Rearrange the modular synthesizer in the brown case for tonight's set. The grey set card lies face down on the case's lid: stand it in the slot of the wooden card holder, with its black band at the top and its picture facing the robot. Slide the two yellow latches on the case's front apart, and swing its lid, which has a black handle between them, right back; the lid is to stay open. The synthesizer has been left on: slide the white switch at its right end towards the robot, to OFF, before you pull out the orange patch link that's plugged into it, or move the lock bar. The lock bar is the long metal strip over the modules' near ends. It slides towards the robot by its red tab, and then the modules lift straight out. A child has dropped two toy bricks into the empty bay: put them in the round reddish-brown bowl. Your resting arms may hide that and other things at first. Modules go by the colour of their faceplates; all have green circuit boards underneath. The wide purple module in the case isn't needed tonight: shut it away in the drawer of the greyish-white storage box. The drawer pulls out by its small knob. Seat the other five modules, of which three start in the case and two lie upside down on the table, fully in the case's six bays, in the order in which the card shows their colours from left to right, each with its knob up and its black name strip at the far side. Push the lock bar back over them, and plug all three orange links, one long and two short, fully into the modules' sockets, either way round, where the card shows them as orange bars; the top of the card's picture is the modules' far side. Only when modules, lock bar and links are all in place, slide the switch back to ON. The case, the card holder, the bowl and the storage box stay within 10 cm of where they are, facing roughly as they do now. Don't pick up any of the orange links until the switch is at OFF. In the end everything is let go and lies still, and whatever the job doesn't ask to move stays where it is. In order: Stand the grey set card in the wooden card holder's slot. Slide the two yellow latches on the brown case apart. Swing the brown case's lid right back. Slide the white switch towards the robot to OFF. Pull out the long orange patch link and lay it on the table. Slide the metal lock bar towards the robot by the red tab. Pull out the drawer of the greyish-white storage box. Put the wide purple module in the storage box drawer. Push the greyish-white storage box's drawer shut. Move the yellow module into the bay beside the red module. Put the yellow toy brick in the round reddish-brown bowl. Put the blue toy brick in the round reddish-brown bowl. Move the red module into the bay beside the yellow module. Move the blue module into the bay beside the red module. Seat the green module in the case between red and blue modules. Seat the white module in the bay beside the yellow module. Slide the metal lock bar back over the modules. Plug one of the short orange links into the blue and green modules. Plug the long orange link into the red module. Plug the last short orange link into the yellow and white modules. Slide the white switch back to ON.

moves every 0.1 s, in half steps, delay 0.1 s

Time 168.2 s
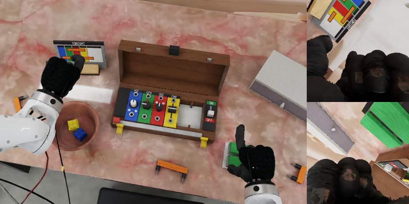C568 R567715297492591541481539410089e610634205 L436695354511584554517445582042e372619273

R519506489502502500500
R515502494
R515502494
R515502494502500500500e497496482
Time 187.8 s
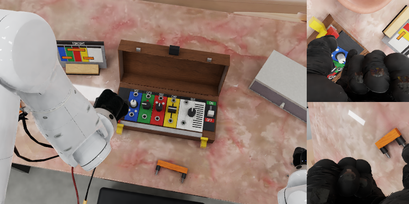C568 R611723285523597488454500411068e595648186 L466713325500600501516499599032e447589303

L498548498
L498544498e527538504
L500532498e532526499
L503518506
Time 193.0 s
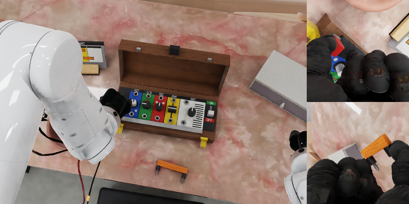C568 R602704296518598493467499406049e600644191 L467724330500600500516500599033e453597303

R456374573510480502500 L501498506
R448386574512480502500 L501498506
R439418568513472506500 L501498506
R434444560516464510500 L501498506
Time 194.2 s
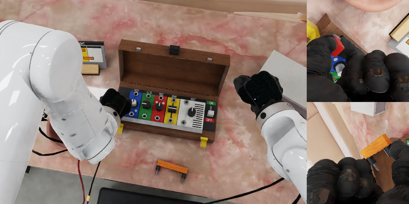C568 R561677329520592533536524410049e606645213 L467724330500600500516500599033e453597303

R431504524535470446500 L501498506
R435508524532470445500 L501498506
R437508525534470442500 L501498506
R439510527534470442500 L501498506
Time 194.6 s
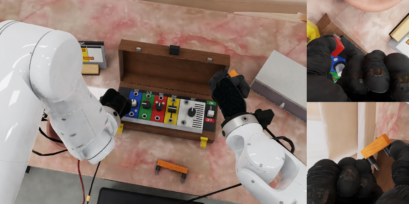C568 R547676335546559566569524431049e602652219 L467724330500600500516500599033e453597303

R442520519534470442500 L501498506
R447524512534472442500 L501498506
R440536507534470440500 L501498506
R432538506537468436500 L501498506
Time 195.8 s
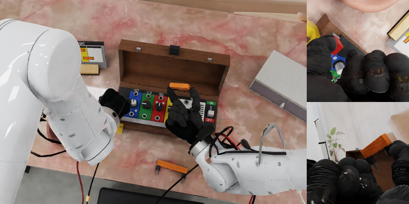C568 R515693335508459591587459474049e588635269 L466720329499600500516500599033e453593302

L550418509504502485500
Re480480527 L591414515506506473500
Re472476532 L614412518507506467500
R492498501 L618412519507506467500
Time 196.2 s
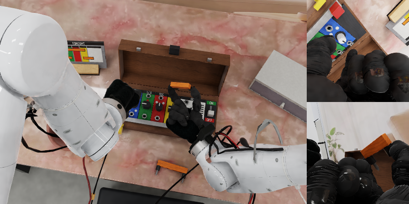C568 R515693335507459591587458474049e586634272 L481704331514599503518494598033e451582299

L618412519507506467496e470468490
R507500503e476480526 L618414519507506469500e469478496
R506502501e468476531 L616414519507504467500
R494498499 L618414519507506467500
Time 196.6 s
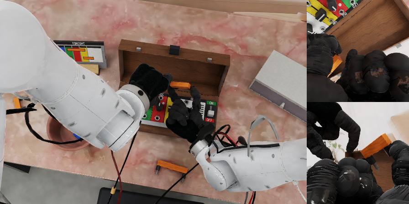C568 R515693335507459591587459474049e584632275 L505687335537593507520485597032e447576297

L570448510505504479500
R504500501 L525482502501502494500
R504500501
hold
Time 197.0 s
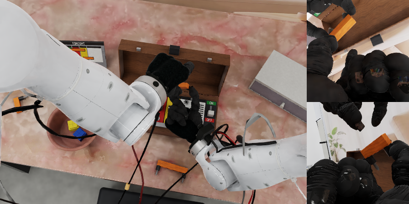C568 R515693335507459591587458474049e582631277 L513680337545589508520481596032e446575296

hold
hold
hold
hold
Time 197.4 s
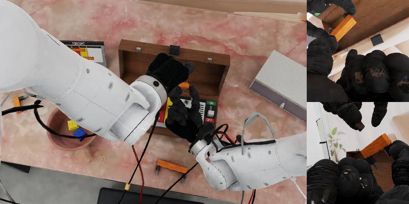C568 R515693336507459591587458474049e582630277 L514680336545589508520481596032e447576297

hold
L508512501502498500500
L514524500504496501500
L512522496
L510518497
L508518503
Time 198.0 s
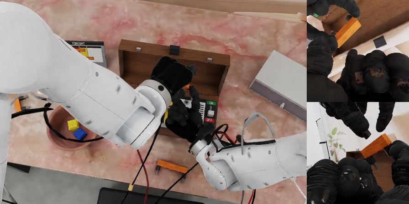C568 R515693336508459591587458474049e582630277 L516683337544589510519480596032e449579298

L508520501
L506518501
L504516501
L502514502
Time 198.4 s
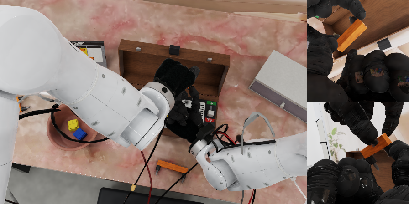C568 R515693336508459591587458474049e582630277 L518686337544589510519480596032e451582299

L501514504500500500486
L503514504500500500486
L500510502500500500480
L498504500500500500485
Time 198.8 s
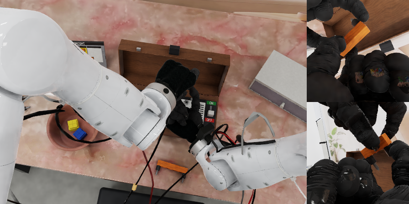C568 R515693336508459591587458474049e582630277 L519688337545589510519480596013e452584299

L496502501500500500494
L496502501500500500494
L496502501500500502494
L496502501
L496502501
L496502501
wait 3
R502500500500500500514
R502500500500500500514
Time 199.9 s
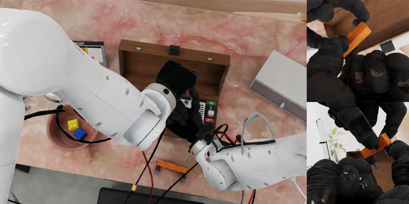C568 R515693335507459591587459474051e582630277 L519689337544589510519480596010e452584299

R502500500500500500507
L504498499
L504498499
L504498499
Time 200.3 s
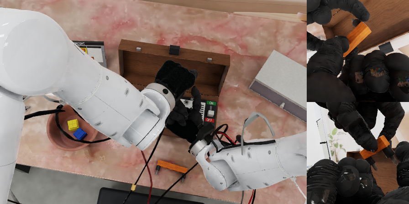C568 R515693335507459591587459474058e582630277 L518689337544589510519480596010e452584299

L504498499
R500502498500500500508 L504498499
R499502496500500500508
R498512476
R496520458e483510507
R496532432e484520502
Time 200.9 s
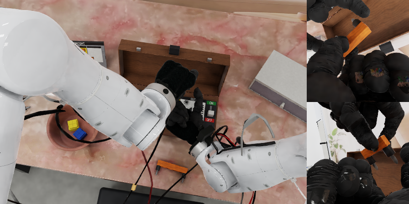C568 R516694332509458590587459472065e582632276 L518689337544589510519480596010e452584299

R489532415
R504516429478512530500 L460524490496498517494
R519496451460526558500 L420548477491494534494
R525474464457532567500 L401560472488494542494
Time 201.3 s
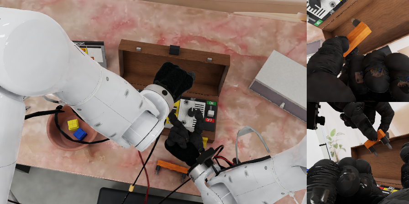C568 R517697320519469593590468471065e582636274 L514692336537593508519483597010e453583299

R530468467457532567500 L403558472490496542494
R535470475458532569495e569506431 L403560474492496542494
R538474482458534569495e571504423 L405562476490494542494
R543480488459536565500 L441568484494496525494
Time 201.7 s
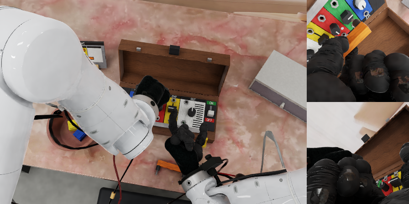C568 R525692314547521586587505451063e594636264 L492706329504600501518499598010e458584297

R531478491463530562500 L477570495499500508494
R528484500465528562500 L489546496
R533486507467530562500e542474445 L492518497e493518509
R536486513466530560496e544470439 L496502503e493504505
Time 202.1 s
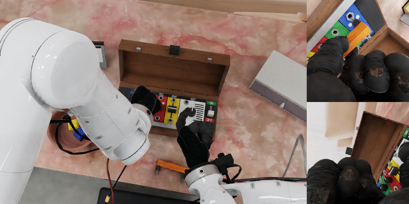C568 R531691313545560566570522432062e602632254 L489715328500600500519500598010e461590299

R538486513466530560500
R539482515468530559500
R539480516468530559500
R541480520470532557500
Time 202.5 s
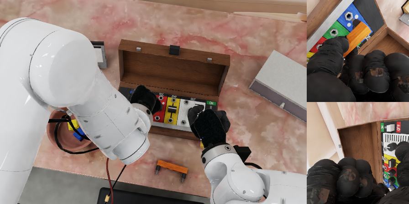C568 R538691313517594530538522410058e610624240 L489715329500600500518500598010e460591299

R546480522470532557500
R569482526501528532492
R596484532531526506492
R591512517529524502494
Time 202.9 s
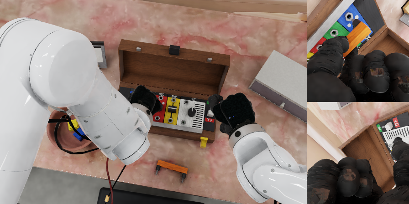C568 R550687319497596529513529405049e614619229 L489715328500600500518500598010e460591299

R589520515527526502500
R583526530524522500500
R577534543520516499500
R573536556518516499494
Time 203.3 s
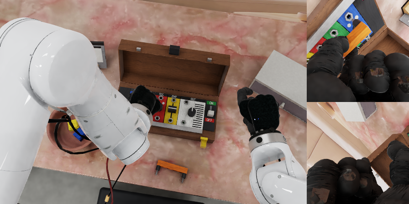C568 R568691326502588547498547412046e614621226 L489715328500600500518500598010e460591299

R568536561520516501494e488546526
R534522537512508500500e492536511
R509518507
R496508499
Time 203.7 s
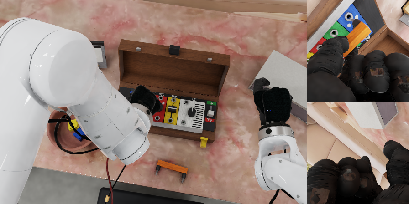C568 R577695333505584554492554416039e613626229 L489715328500600500518500598010e460591299

R496502501
R494500501
R496500501
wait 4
L502504500
L502510498502496498494
L502512498
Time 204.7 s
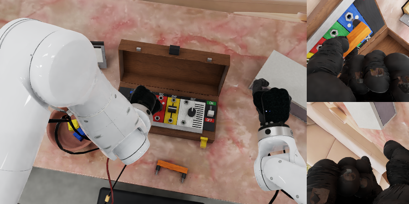C568 R577695333505584554492554416039e613626229 L489716329500600501517499599010e460592299

L502514498
L502514500
L500514500
L498510500
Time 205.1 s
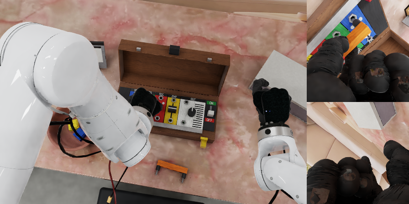C568 R577695333505584554492554416039e613626229 L489718328501600501516499599010e460594300

L498510502
L500512502
L500510500
L500510500
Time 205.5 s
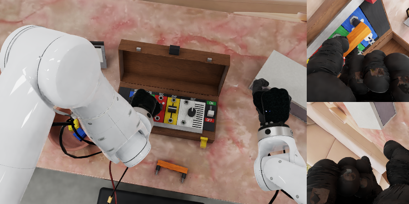C568 R577695333505584554492554416039e613626229 L489720328501600501516499599010e460597301

L500512500
L500510500
L500510500
L500512500
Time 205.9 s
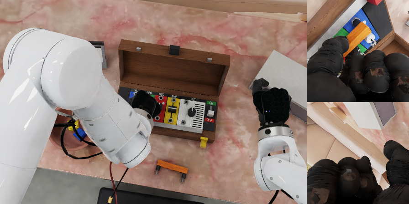C568 R577695333505584554492554416039e613626229 L489722328501600501516499599010e461598301

L500500500
L500500500
hold
hold
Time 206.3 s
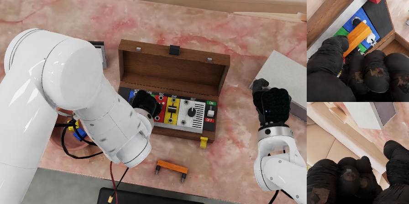C568 R577695333505584554492554416039e613626229 L489722329501600501516499599009e461599301

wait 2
R461520465488472498500 L500500500502500500514
R423540431473446496500 L500500500502500500511
R422550410469442494500 L500496500500500500514
R425546414471442494500 L500488500500500500509
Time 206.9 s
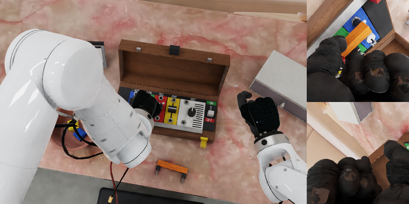C568 R565701324493590543516543411039e614623225 L489722329501600502516498599016e461599301

R423546416471440494494 L500474500
R423544418471440494494 L500462500
R422544421473440494500 L499454504
R418544423473440494500 L499450506
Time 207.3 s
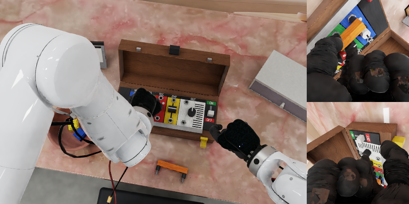C568 R547711306483597516557523421033e614621223 L489717328501600501516499599021e460593300

R414546424471438494500 L474426532510524497500
R412546424471438494500 L450404560519548493500
R410546426473438494494e477554564 L419394581524550496505
R408546425473438496494e464564574 L415396581524550496505
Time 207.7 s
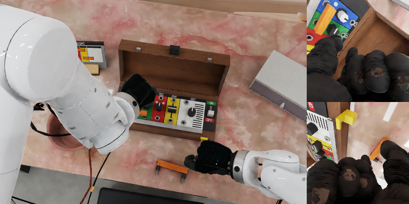C568 R529721288487598486588505452031e612626231 L485702335506600508540490591023e455580297

R441526458484466500500 L441436553516526498500e460462490
R480510491496490501500 L467478525506502501500e476488500
R504504501 L498498502
R504502501
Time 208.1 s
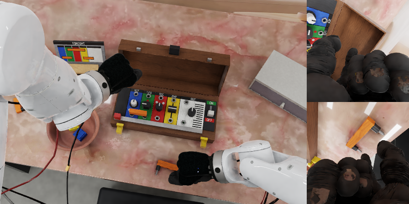C568 R519725281492596475596501471026e608633240 L475692343509599514555483582025e449573294

R502502500
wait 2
R504524499
R504540499
R503542495
R499534496
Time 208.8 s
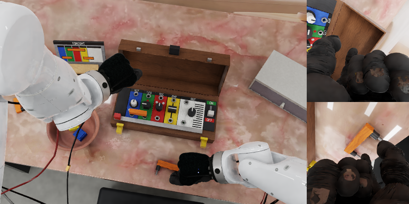C568 R520731281492597475596500471026e607635241 L476692344509598515555483582025e448573294

R499528496
R499524496
R499520496
R498518498
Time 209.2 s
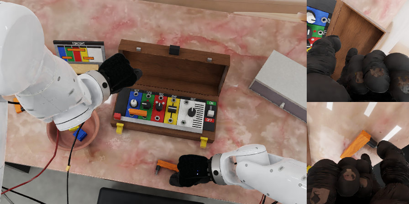C568 R520736281493597475596500471026e606637242 L476692344509598515555483582025e448573294

R498516498
R500512498
R499512496500500500492
R500514498500500500492
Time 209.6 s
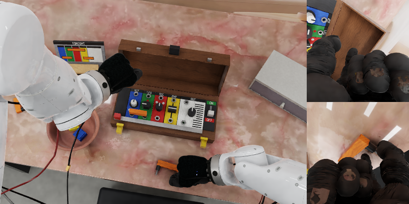C568 R520738281493597475596500471024e605639243 L476692344509598515555483582025e448573294

R498508498500500500482
R498504498500500500485
R498500498500500500495
R498500498500500500495
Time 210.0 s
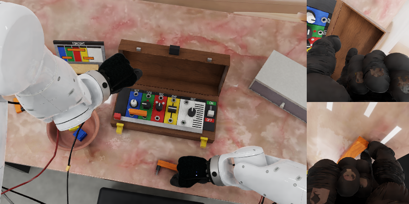C568 R520739280493597475596500471009e605639243 L476692344510598515555483582025e449572294

R500500498498500500495
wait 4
R499468504 L543492506462494506500
R497434507 L586484509423488511500
R491420552527500488495 L621460527415492513500
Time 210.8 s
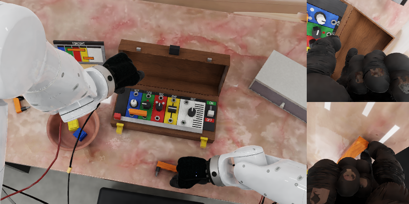C568 R520736280493596473596499472009e605638243 L479693342506600494551502586025e450571293

R485426587547498475495 L625460528413492513500
R472424599552498472495 L584472522449498508500e495546535
R467426602552496472495 L542488512480502501500e487530524
R464428600552496472495 L512498502
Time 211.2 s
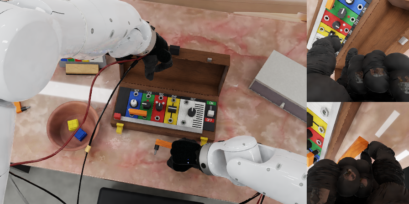C568 R518721299515599508595488470009e605635246 L498687347501587451545543578025e452573294

R465428602552496472495e468522545 L499504496
R464430600553496474495e463526548 L499504496
R464434598551496474495 L499504496
R463438594550496472495 L497504496
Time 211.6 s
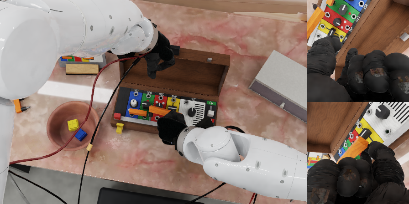C568 R513709318533585540592481466009e600638254 L498687347502587451545543578025e452574294

R466436600550498470495
R478464554528498484495
R488488516508498497495
hold
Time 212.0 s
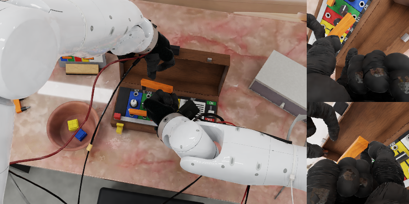C568 R508699332544566561589477461009e592640264 L498687346501587451545544578025e452574294

hold
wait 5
L501516494498498500500
L502528486
L502526486498498500500
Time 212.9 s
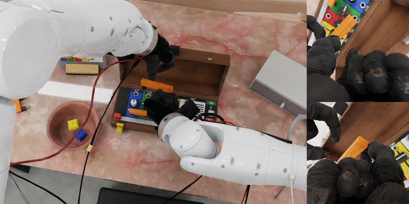C568 R508699333544566561589477461009e592640264 L498690345502586450544544578025e452575295

L502522488
L503520492
L501518490
L501514492
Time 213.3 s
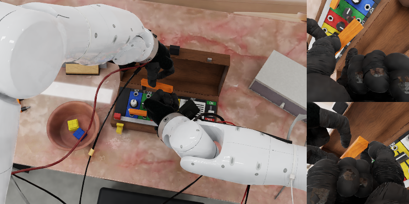C568 R508699333544566561589477461009e592640264 L498694343502586449544545578025e452577296

L501512494e491508507
L501512494e491508507
L505510491498500500489
L505510493500500500489
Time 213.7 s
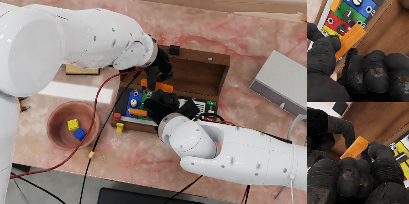C568 R508699333544566561589477461009e592640264 L497697341501586449543546578023e452578297

L506506497500500500480
L504502497500500498485
L504500499500500498494
L504500499500500500494
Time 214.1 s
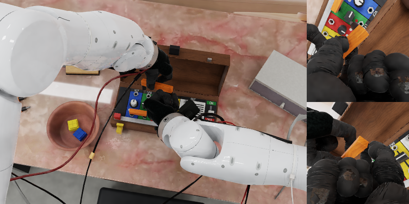C568 R508699333544566561589477461009e592640264 L498698341501586449543546578010e452579297

L504498499500500500494
hold
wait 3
R498498500500500500514
R498498500500500500514
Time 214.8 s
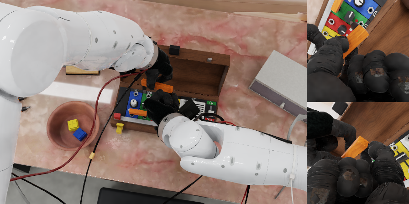C568 R509699333544566561589476461009e592640264 L498698341501586449543546578010e452579297

R498498500500500500509
hold
hold
hold
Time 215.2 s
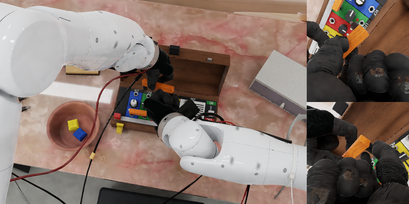C568 R508699333544566561589476461016e592640264 L498697341502586449544546578010e452579297

hold
R500498498500500500509
R497496496500500500509
R489484483
R480472473
R472456460
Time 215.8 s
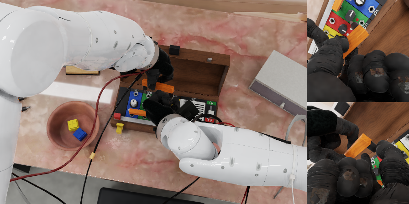C568 R507697331545566561589476461024e592640264 L498697341502586449544546578010e452578297

R470448450
R522468470505516523500
R576492493511534547500
R626516506507546549505 L505520509531484506494
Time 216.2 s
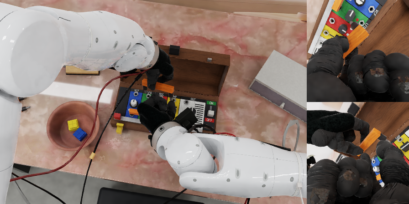C568 R510688325539570560586494450024e596640257 L498697341501586449543546578010e454579296

R632522507505546548505 L513540516562470509494
R635522510507546547500e551486395 L517552493567470514494e546534499
R637522512507546549500e541484405 L517556489565468515494e537578521
R639524510507546549505 L518572485537480507494
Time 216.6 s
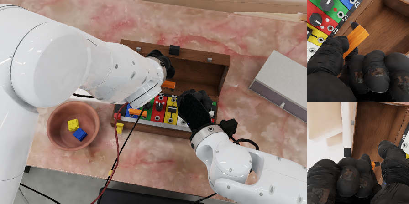C568 R531689328529579554566525429028e606638240 L499703347502600490522509597010e460582295

R637522510507546547505 L515588478508496503494e510592527
R635522510507546547500 L504554489e493554519
R633518513509546547500 L499520496
R633516513511544547500 L504502497
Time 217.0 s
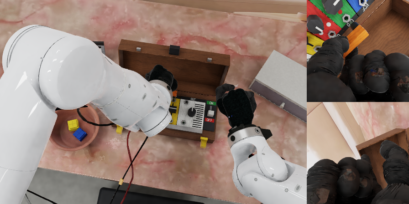C568 R560693331512585552519550415032e611633228 L501715345500600501517499599010e462595299

R631514513511544547500
R584510506505526523500
R530504500500508502500e498506488
R504504497e499508492
